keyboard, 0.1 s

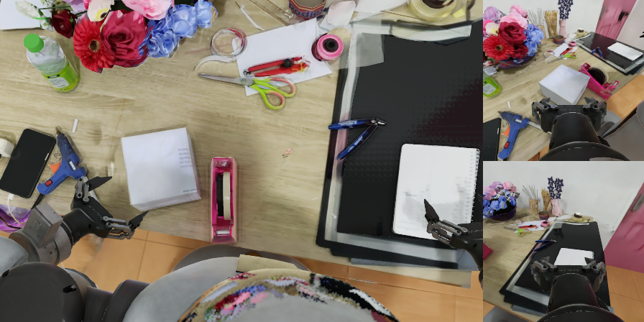R 403 847 143, -8 61 79, 100 1 8, 102. L -222 876 155, 48 71 52, 74 -1 -67, 102. Camera 984, 0 97 25, 100 0 0

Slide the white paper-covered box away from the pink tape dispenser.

L> f5
